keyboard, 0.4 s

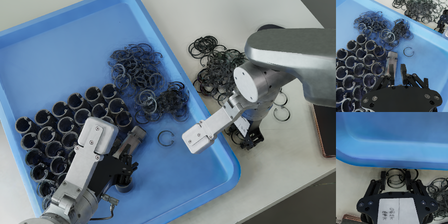R 147 791 334, -1 100 2, -52 -2 85, 34. L -83 686 262, 33 54 77, 91 3 -41, 13. Camera 801, 0 90 44, 100 0 0

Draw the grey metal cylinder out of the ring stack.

R> x13 L> d3 f4 w8 k8 j5 z10
